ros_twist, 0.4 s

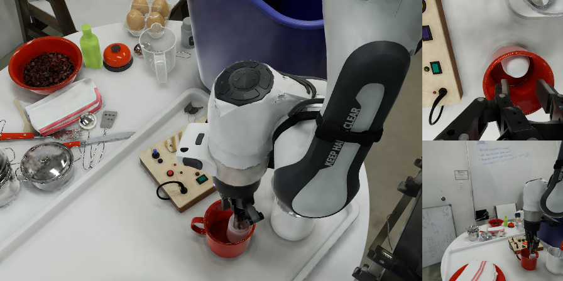R 443 102 106, 0 1 -100, -87 49 1, 38. Camera 258 466 914, 30 -48 -82, -85 -53 0

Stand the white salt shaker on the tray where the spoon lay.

twist: {linear: {x: -0.001, y: -0.006, z: -0.029}, angular: {x: 0.00, y: 0.00, z: 0.00}}
gripper: {position: 0.038}
